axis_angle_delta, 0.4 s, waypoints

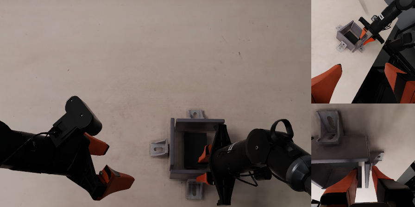R 231 -103 68, 1 41 -91, -100 3 0, 30. L 210 80 230, 3 -70 -71, -72 -51 47, 91. Camera 60 5 899, 37 0 -93, -1 -100 0

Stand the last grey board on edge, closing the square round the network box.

right position: 0.1 -0.4 1.7; rotation: 0.24 -0.76 0.60 0.8; gripper: 3.1
left gripper: 9.2
